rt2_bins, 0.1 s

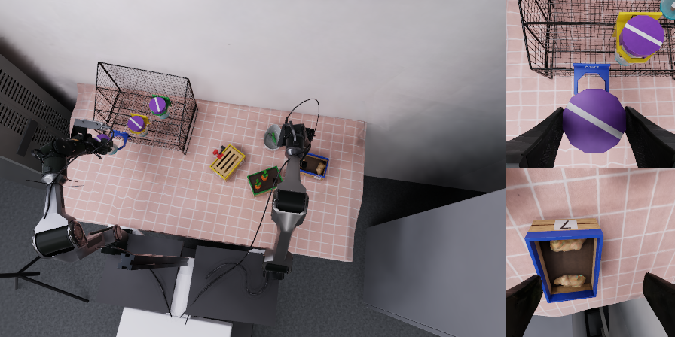R 433 -364 104, 10 -34 -93, 98 -11 15, 99. L 315 372 220, 48 -4 -88, -5 -100 1, 59. Camera -6 -209 1212, 29 4 -96, 14 -99 1

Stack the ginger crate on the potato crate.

0 127 126 127 127 130 128 0 128 128 128 128 128 128 210
